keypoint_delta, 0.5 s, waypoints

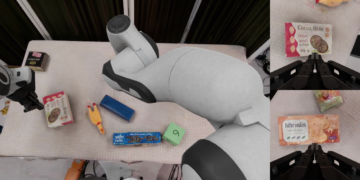R 0 743 392, 13 99 9, 59 0 -81, 1. L -388 751 220, 25 95 -18, 32 -26 -91, 1. Camera 868, 1 93 36, 100 -1 0

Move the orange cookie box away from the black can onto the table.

R490513513503499500499499509 L501500500498500503501498494
